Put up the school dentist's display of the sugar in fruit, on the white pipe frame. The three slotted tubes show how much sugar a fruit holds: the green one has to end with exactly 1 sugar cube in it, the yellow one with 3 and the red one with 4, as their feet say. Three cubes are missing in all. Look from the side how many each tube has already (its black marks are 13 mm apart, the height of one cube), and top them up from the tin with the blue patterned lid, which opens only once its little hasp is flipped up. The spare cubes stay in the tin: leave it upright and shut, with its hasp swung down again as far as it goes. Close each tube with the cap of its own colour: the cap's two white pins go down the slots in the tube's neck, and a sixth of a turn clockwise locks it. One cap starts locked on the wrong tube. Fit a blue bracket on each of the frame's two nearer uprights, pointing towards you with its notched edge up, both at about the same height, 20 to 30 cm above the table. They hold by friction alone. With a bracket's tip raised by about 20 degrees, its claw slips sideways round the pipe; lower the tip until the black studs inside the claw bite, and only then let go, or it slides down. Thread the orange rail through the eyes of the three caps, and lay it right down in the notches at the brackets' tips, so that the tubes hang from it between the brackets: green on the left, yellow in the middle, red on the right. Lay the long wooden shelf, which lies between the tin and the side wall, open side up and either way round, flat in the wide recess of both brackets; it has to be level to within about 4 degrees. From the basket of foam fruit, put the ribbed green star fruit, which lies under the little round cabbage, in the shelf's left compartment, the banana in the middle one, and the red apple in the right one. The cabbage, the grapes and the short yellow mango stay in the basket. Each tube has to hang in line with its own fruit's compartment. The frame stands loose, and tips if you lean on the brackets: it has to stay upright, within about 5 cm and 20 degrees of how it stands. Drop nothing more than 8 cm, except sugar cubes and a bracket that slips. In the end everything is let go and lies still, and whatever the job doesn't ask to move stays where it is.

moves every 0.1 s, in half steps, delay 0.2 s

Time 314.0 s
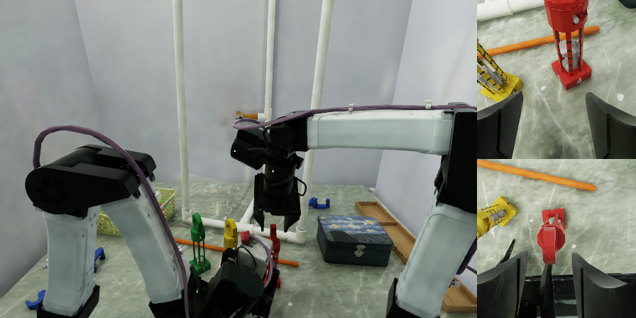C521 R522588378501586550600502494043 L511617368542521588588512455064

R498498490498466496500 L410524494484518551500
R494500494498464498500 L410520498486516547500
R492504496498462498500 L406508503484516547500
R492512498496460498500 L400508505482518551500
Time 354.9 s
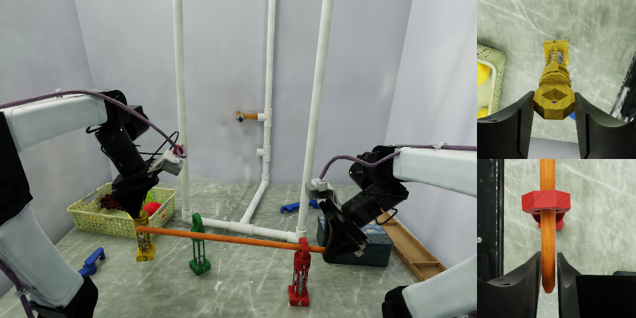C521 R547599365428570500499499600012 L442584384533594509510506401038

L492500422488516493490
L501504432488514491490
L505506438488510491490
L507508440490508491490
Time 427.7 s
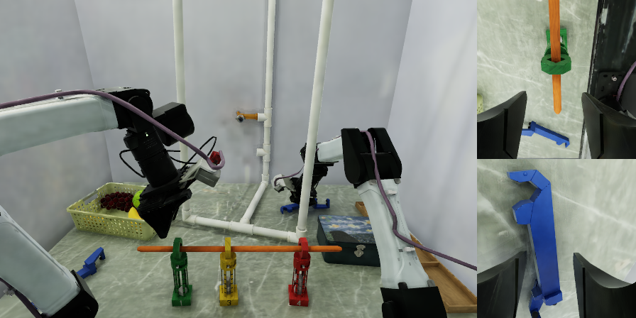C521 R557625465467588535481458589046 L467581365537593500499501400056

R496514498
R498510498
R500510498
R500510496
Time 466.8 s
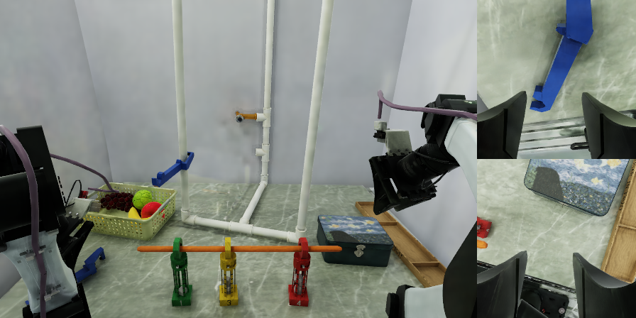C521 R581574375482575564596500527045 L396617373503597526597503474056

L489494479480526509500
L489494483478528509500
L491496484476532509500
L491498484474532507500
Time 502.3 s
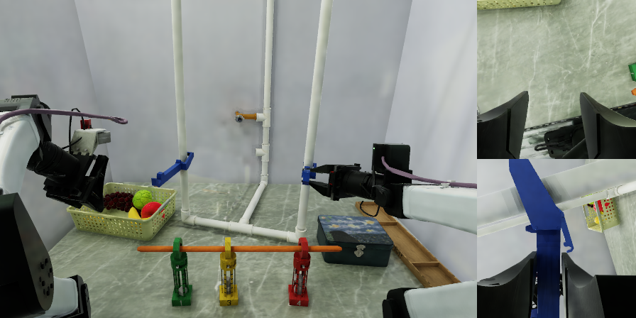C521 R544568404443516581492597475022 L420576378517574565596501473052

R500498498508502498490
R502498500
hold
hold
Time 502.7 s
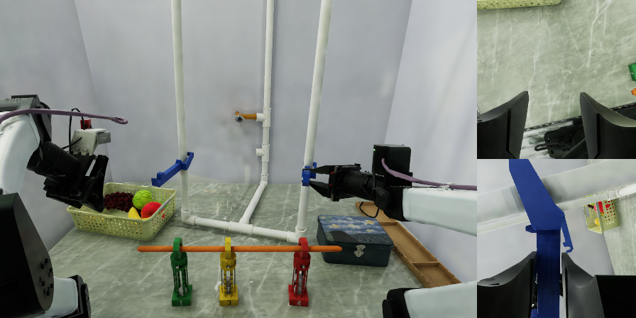C521 R544568404443513581493597479022 L420576378517574565596501473052

hold
R500504502
R500504502
R500514498494500500490
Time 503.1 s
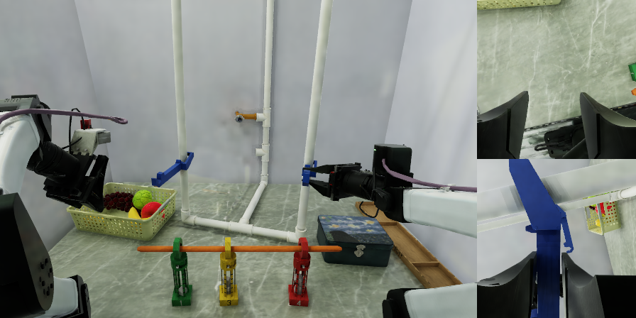C521 R544567404444512582493598480022 L420576378517574565596501473052

R500524496490498500490
R500530496494498498490
R498530496498498498490
R498526498506498496490
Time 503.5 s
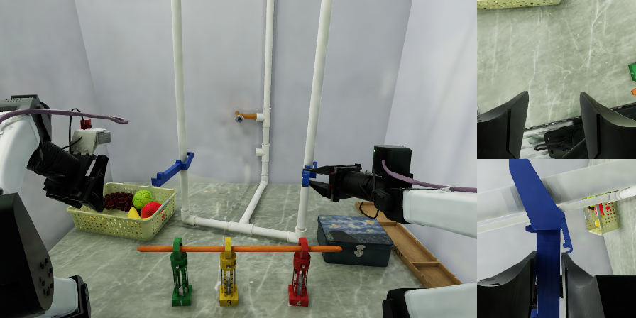C521 R545569404444514582493598479022 L420576378517574565596501473052

R500518500512500495490
R500508504518500495490
R500500506522500495490
R500498506522500495490
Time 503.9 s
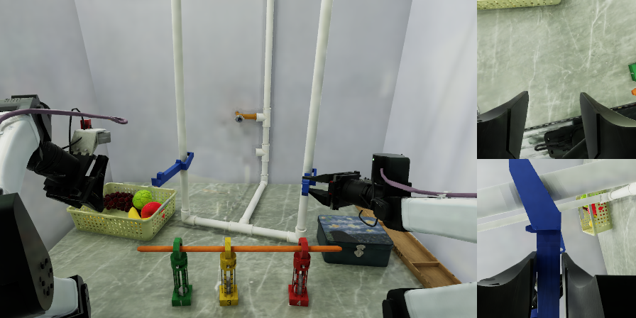C521 R545573403444513582495598481022 L420576378517574565596501473052

R500492506524500495490
R500490504522500495490
R500490504520500495490
R500494504518500495490
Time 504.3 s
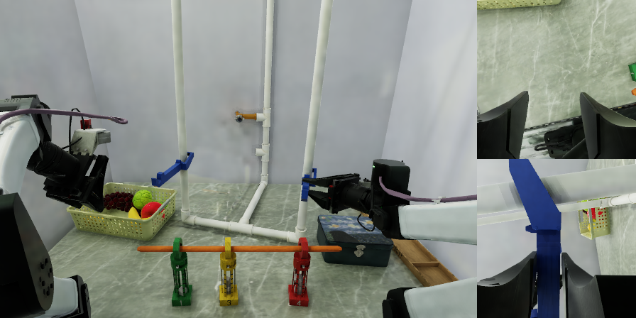C521 R545574403444507583497599490022 L420576378517574565596501473052

R500498506514500495490
R500502506512500495490
R500502504512500497490
R500500504514500497490
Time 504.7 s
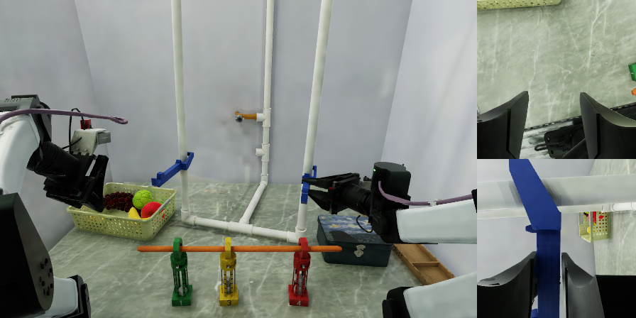C521 R545574404444503583499600497022 L420576378517574565596501473052

R500498504516500497490
R500490504518500497490
R500482502520500495490
R500482502516500497490
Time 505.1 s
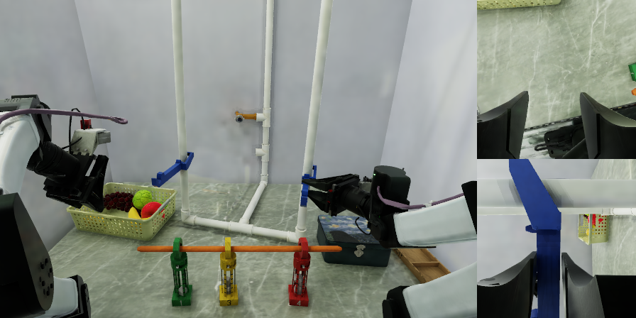C521 R545575404444499583501600502022 L420576378517574565596501473052

R500482502514500497490
R500482502514500497490
R500482502514500497490
R500482502512500495490
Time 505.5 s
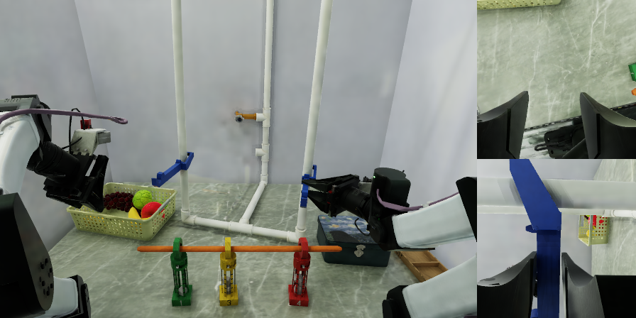C521 R545575404444497583500600504022 L420576378517574565596501473052

R500482502512500495490
R500482502512500495490
R500482502512500495490
R500482502512500495490
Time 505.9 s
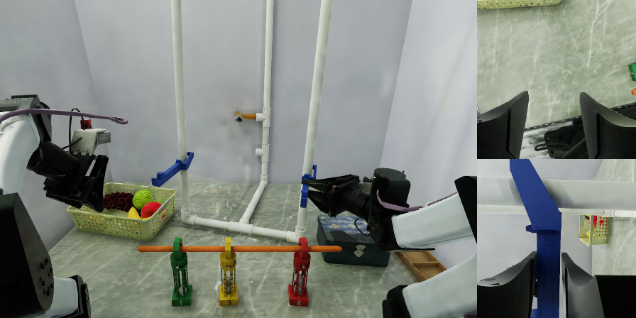C521 R545575404444496583500600504022 L420576378517574565596501473052

R500484500512500495490
R500484500510500496490
R500484500510500498490
R500484500510500498490
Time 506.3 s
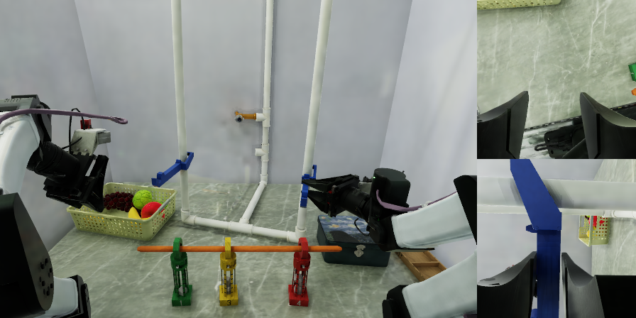C521 R545575404444496583501600505022 L420576378517574565596501473052

R500484500510500498490
R500484500508500498490
R500484500508500500490
R500486500506500500490
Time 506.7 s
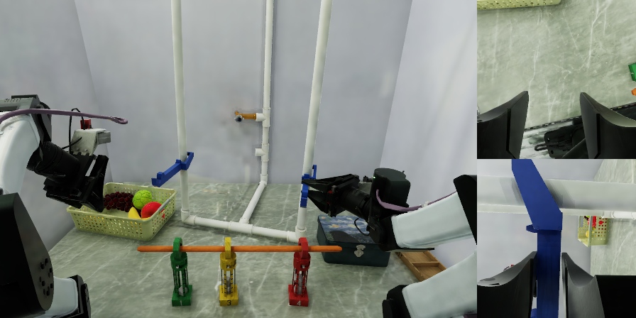C521 R545575404444496583501600506022 L420576378517574565596501473052

R500486500506500500490
R500486500506500500490
R500486500506500500490
R500490500
R500492500
R500498500
R500502500
R500506500
R500510498
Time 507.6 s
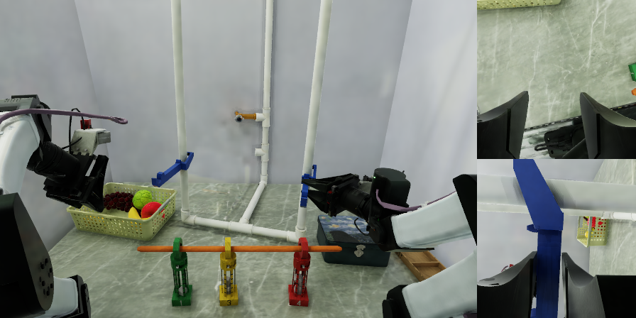C521 R545575405444495583502600508022 L420576378517574565596501473052

R500512496
R500512496
R500512494
R500512494
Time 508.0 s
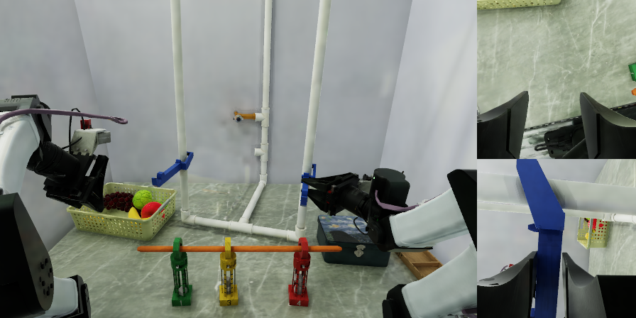C521 R545574405444493583502599510022 L420576378517574565596501473052

R500512494
R500512494
R500512494
R500510496
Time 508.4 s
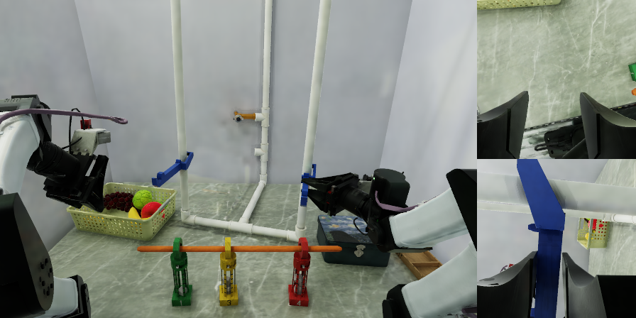C521 R545575405444493583503599510023 L420576378517574565596501473052

R500508496
R498512498
R498516498
R500514500
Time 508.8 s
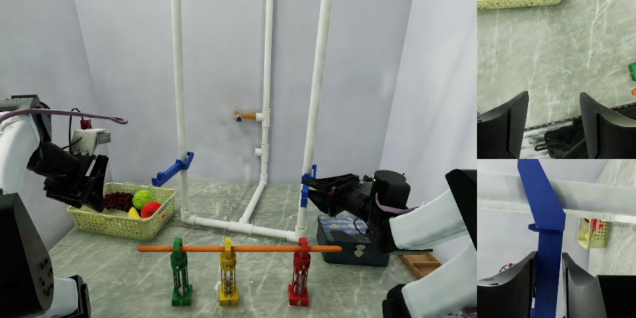C521 R545575405444492583502599511023 L420576378517574565596501473052

R498514500
R498514500494498500490
R500516500492498500490
R500514500492498500490
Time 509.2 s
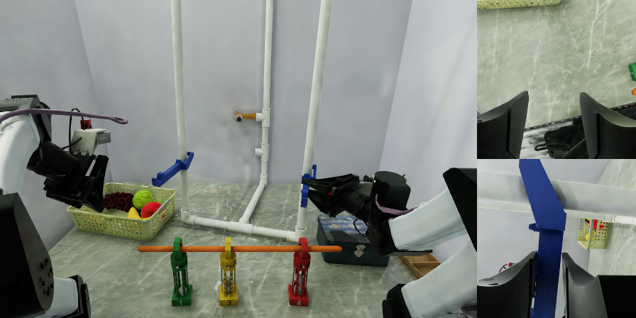C521 R545575405444491583502599512023 L420576378517574565596501473052

R500514500492500500490
R498514498492498500490
R498514498492498500490
R500514500492500500490
R498514500492500500490
R498514500492498500490
R500514500494500500490
R500514500494500500490
R498514500494500500490
R500514500494500500490
R500512500494500500490
R500512500494500500490
R500512500494500500490
R500512500494500500490
R500512500494500500490
R500512500494500500490
R500512500494500500490
R500512500
R500512500
R500512500
R500512500494500500534
R500510500494500500534
R500510500494500500531
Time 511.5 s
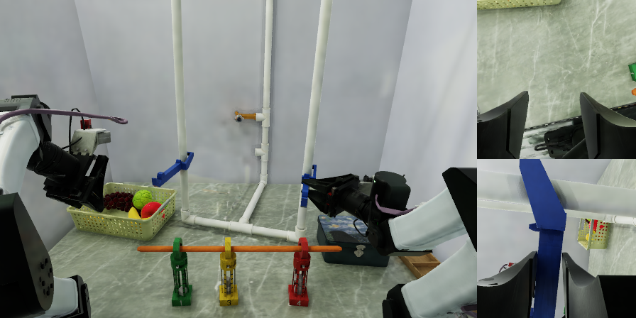C521 R545575405444491583503599513024 L420576378517574565596501473052

R500494502
R502482504502500506500
R502480504504500506500
R502480504504500506500
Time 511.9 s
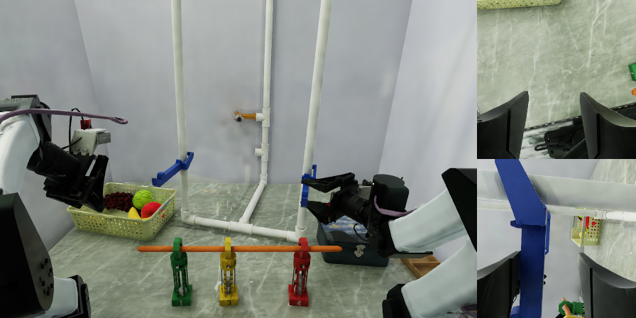C521 R545579404444496583505600508056 L420576378517574565596501473052

R500480502504500506500
R500480502506500504500
R500482502506500504500
R500484502
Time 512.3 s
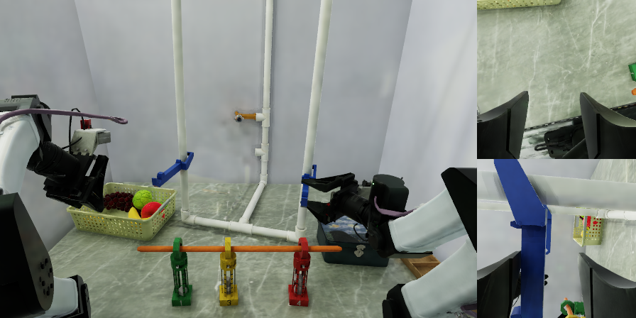C521 R545578404444495583503600508056 L420576378517574565596501473052

R506490496
R511494487
R521498471
R528500459
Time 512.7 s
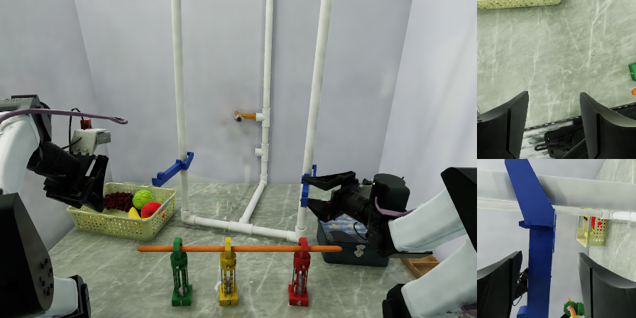C521 R545577404443493582501600510056 L420576378517574565596501473052

R531514446
R529532444488498499500
R528544449480496491500
R526548453477494483500
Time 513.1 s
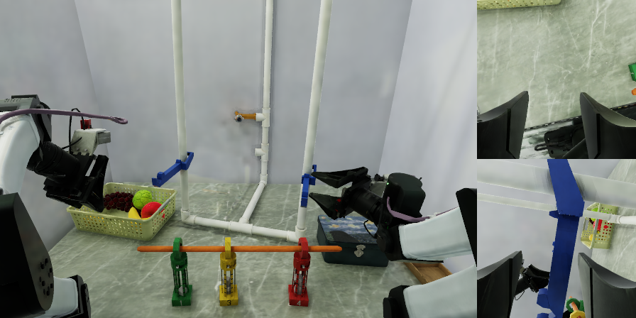C521 R550571398445486583503598518056 L420576378517574565596501473052

R530558462474492469500
R535562474472490457500
R544560490475490449500
R550568496475488445500
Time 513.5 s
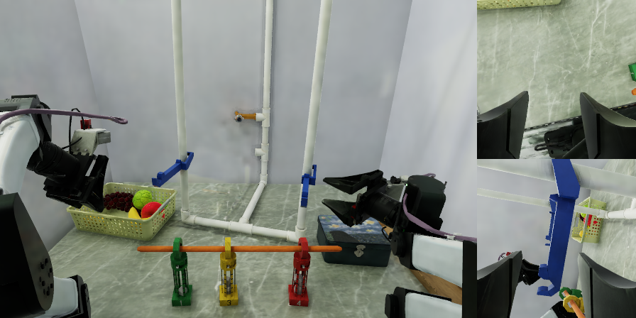C521 R557572392445495584515598516056 L420576378517574565596501473052

R558580501475486445500
R564586505475486445500
R542572496482486459500
R540566494486486461500
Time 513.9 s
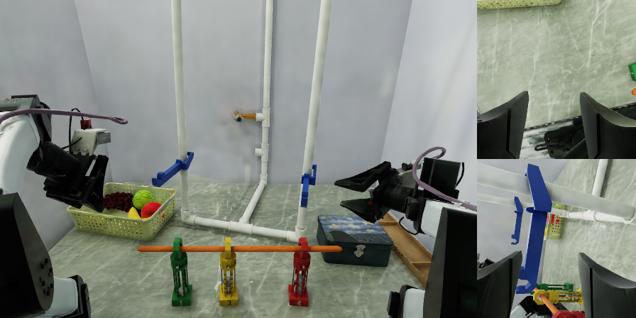C521 R566576396447514583538592509056 L420576378517574565596501473052

R542560494490486460500
R548546502492488462500
R557546509492490460500
R561550509490492458500
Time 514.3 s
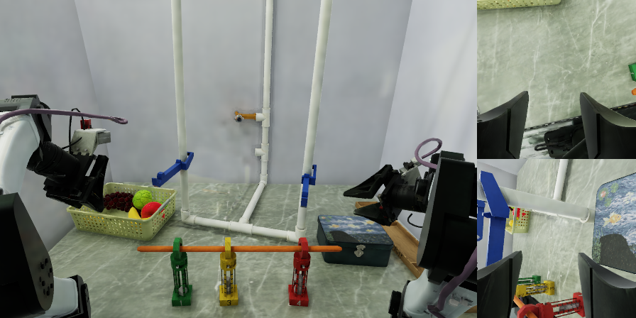C521 R577584400448531580556582504056 L420576378517574565596501473052

R559548509490492460500
R567552511488494461500
R569554511488494459500
R563548509488494461500
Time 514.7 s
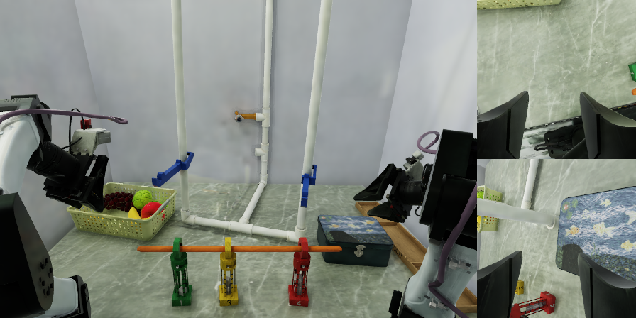C521 R586589404453542578571570505056 L420576378517574565596501473052

R567548511488494459500
R569548511488494457500
R560544507488496463500
R564548507486496459500
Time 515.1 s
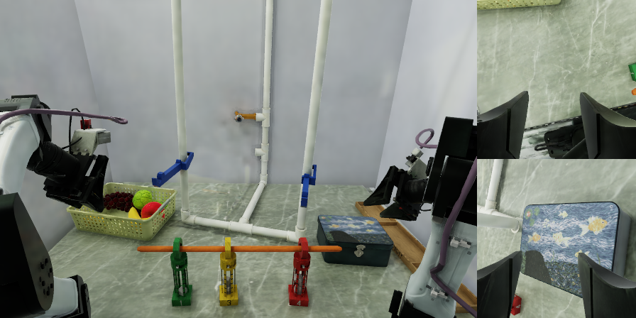C521 R596594408460551576582557505056 L420576378517574565596501473052

R564548507486496457500
R554540505488496463500
R548540504488494461500
R542538504490494462500
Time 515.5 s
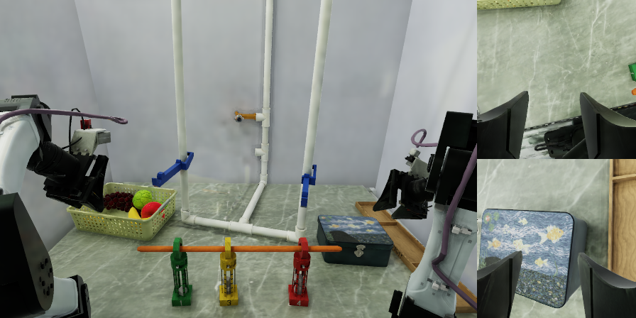C521 R605599412470561574591541504056 L420576378517574565596501473052

R542534508492494462500
R530526507493494470500
R522524505493494472500
R516522503493494472500
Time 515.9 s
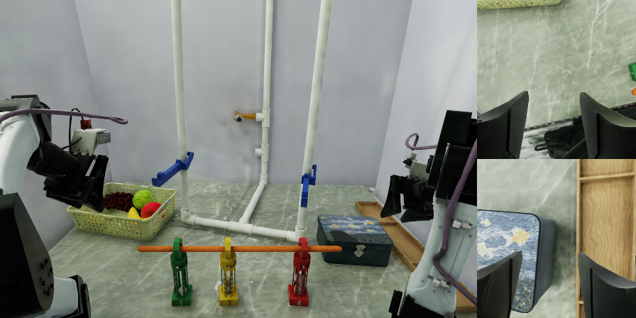C521 R613604413481568571597524503056 L420576378517574565596501473052

R514522505493494472500
R512524503493494474500
R512528499491496476500
R508532496491496478500
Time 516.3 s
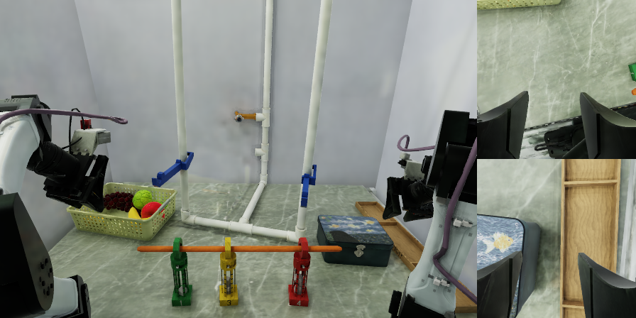C521 R615605415488570571599513504056 L420576378517574565596501473052

R504536494489496479500
R500536490489496485500
R495534484490496491500
R495532480490498496500
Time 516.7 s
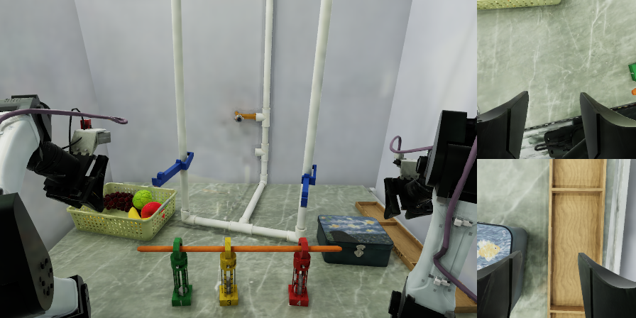C521 R617606418495571571600501505056 L420576378517574565596501473052

R493530480490498498500
R491528480490498500500
R489528481490498500500
R489524483490496500500
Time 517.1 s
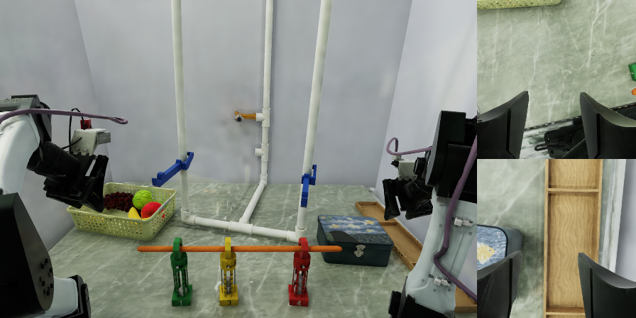C521 R618607417497571570600499505056 L420576378517574565596501473052

R491516486492498500500
R494508492
R494506492
R496506494
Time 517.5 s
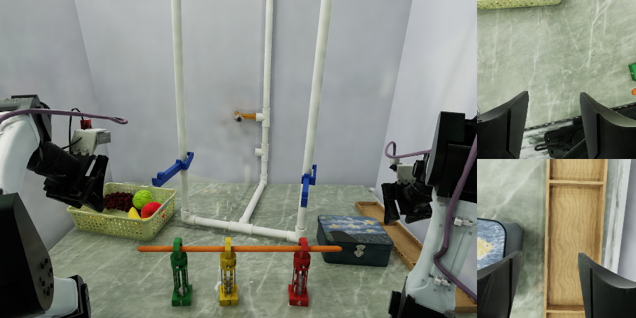C521 R618609416497573568600498506056 L420576378517574565596501473052

R496504496
R498502498
hold
hold
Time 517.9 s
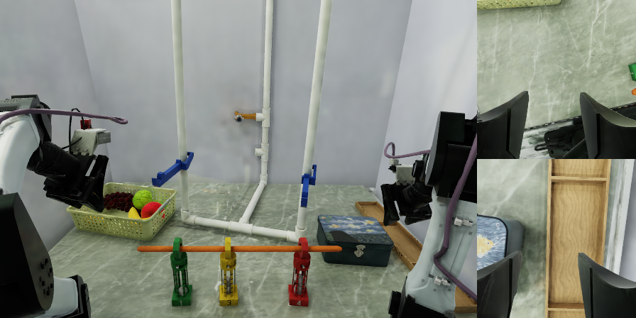C521 R617610415496574567600499506056 L420576378517574565596501473052

hold
hold
R500504504502500500465
R500510508502500500465
R501520516502500500475
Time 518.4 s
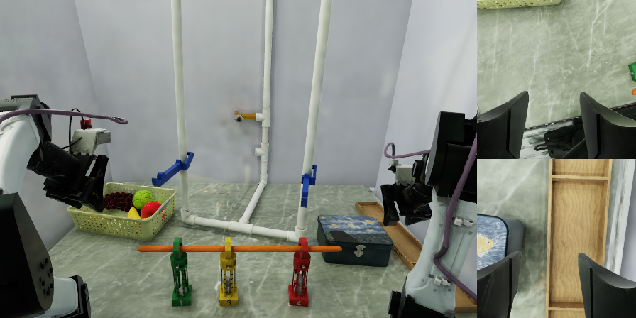C521 R617610415496574567600499506046 L420576378517574565596501473052

R501526528
R504530534
R506530536506500498500
R508530534508502498500
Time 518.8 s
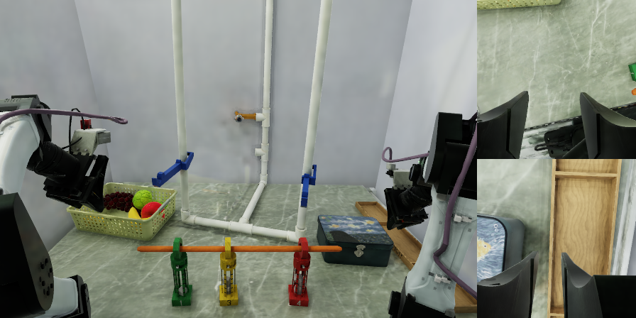C521 R616616416494576565600501508021 L420576378517574565596501473052

R510524534508504498500
R509516528510504498500
R507510528510504498500
R507506524510504498500
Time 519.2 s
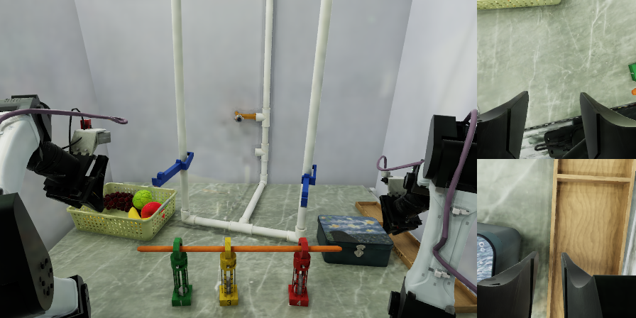C521 R615622419494576564600501509021 L420576378517574565596501473052

R507506524508504498500
R507506522508504498500
R507504520508504498500
R507504518506504498500
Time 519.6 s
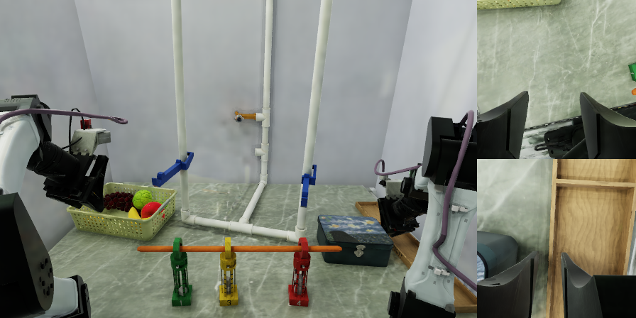C521 R615625421494576565600500508021 L420576378517574565596501473052

R507504520506504500500
R507500518506502500500
R507496516508502500500
R507494514506502500500
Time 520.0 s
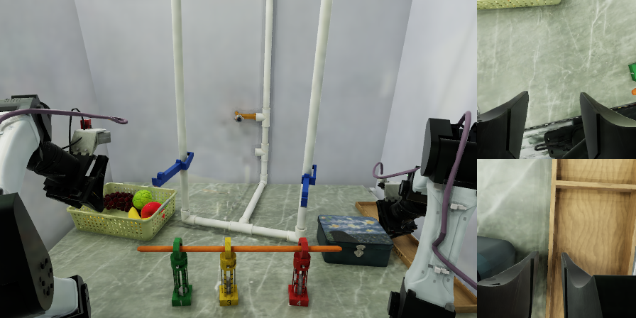C521 R616627421495576565600500508021 L420576378517574565596501473052

R505496514506502500500
R505496512
R505496512
R502496508
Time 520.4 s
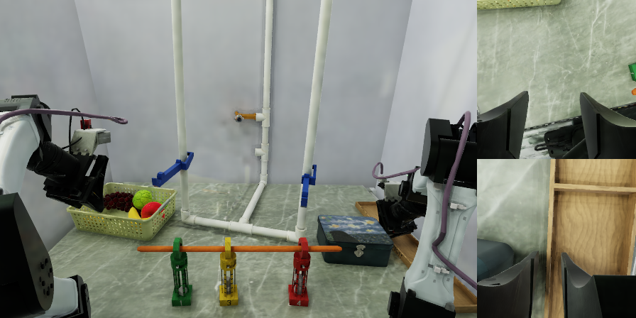C521 R616627422495575566600500508021 L420576378517574565596501473052

R502496506
R500496504
R500496502
R500496502
